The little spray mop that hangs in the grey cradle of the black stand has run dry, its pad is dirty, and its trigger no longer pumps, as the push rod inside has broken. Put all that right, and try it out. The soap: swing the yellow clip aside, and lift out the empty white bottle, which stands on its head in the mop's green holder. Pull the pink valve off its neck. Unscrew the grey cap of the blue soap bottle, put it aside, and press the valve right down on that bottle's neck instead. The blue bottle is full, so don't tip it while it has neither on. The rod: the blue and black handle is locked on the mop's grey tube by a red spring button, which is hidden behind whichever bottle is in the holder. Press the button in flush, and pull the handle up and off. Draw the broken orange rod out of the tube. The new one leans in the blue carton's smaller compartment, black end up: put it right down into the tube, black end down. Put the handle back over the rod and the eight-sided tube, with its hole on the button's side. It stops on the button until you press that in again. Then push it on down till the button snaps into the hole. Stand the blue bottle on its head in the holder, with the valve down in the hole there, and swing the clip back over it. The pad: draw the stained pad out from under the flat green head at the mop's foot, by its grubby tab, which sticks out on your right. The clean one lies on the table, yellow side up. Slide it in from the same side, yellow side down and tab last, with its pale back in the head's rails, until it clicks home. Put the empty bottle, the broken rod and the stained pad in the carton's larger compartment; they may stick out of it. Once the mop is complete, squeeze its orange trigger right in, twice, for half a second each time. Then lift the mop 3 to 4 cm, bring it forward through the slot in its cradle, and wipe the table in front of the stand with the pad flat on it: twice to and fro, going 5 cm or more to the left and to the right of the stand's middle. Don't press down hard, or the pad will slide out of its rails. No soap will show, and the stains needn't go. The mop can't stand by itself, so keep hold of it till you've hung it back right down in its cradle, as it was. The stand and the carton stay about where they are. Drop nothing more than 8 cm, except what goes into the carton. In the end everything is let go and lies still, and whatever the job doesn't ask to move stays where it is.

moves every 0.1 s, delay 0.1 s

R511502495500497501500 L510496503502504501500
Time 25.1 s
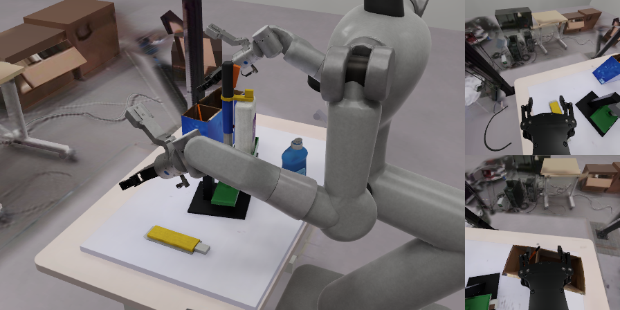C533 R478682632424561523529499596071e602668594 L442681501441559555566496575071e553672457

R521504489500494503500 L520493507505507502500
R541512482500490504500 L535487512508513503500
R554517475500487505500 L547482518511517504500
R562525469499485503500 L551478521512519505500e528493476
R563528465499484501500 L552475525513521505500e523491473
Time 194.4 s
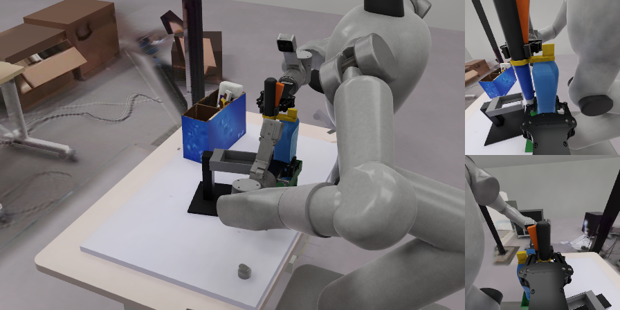C533 R522648523460500409409501540029e611635632 L533678518540518590591499459047e546627404

R503482525 L504484526
R502489514 L503490515
R502490511 L502492512
R502490511 L502493513
R502490512 L502491513
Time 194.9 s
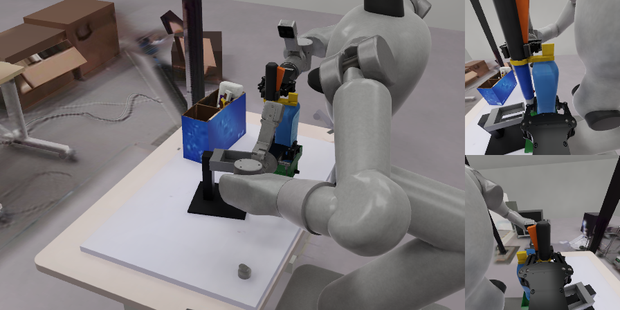C533 R523642533459500409409501541029e617628635 L534673527540518590591500459047e545632406

R502491509 L502493510
R501492507 L502494508
R501493505 L501495507
R501494505 L501496507
R501494505 L502496506
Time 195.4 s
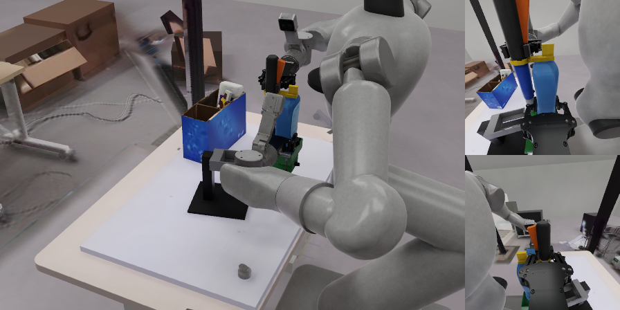C533 R523640537459500409409501541029e619624636 L534670532540518590591500459047e545635407

R501494505 L502495506
R501494505 L501496506
R500495502 L501497504
R500497500 L501498501
R500497499
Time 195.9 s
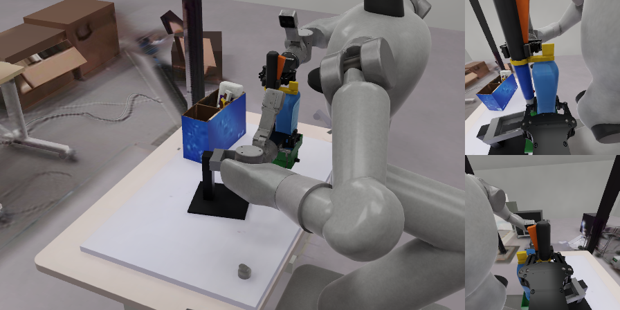C533 R524639539459500409409500541029e620623637 L535669534540517590591500459046e544637408

R501497499
R501497499
R500497499
R500497499
R501497499
R487497501500498501490 L487500504500497500490
R474497503500495501490 L474500508500495500490
R466496505499493501490 L466500510500492500490
R465496505499491501490 L467500510500491500490
R465496504499491501490 L467500510500491500490
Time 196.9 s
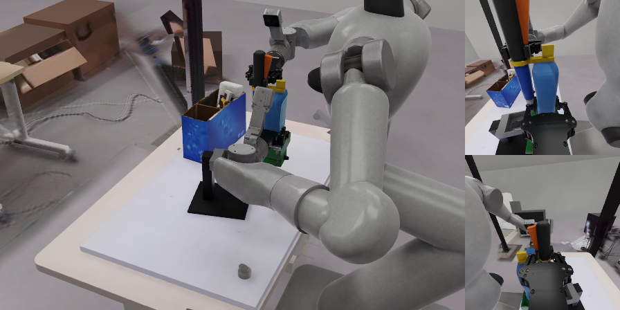C533 R514639541467501406406501533029e610628636 L526669537533518593594500466047e543640411

R465495504499491501490 L466500510500491500490
R465496504499493501490 L466500509500492500490
R468496503500495501490 L469500508500494500490
R479497501500497501490 L480500505e498512510
R491504499 L491506503e502510508
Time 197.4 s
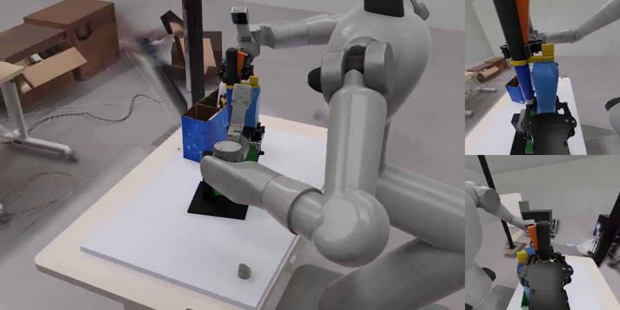C533 R499638545478500402402501522029e591634632 L511668542521518596598500478046e542645415

R498512498 L497513501
R500515498 L499516500
R500513498 L500513500
R501511498 L500512500
R501506498 L500507500
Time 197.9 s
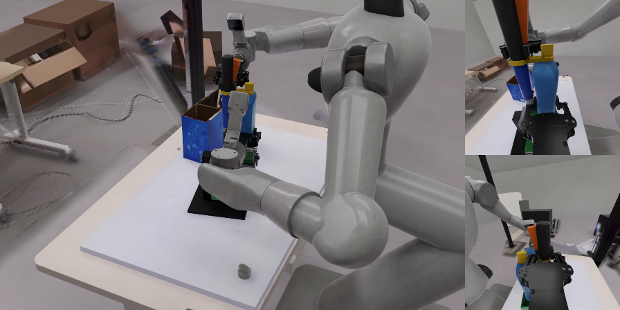C533 R497644545479500402402500521029e589635630 L509674542521518596598500479047e543648417

R501505498 L500506500
R501506498 L500506500
R501507498 L500507500
R501507498 L500507500
R501507498 L499507500
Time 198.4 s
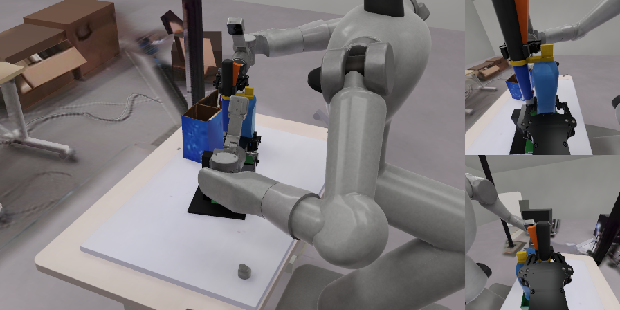C533 R497646545479500402402500521029e589636630 L509676542521518596598500479047e543649418

R501505498 L499506500
R501503498 L500503500
R501503498 L500502500
R501503498 L500502500
R501503498 L500502500
R501502499
R500502499
R500502499
R501502499
R501502499
R501502499
R501502499500500500518 L501501500500500500519
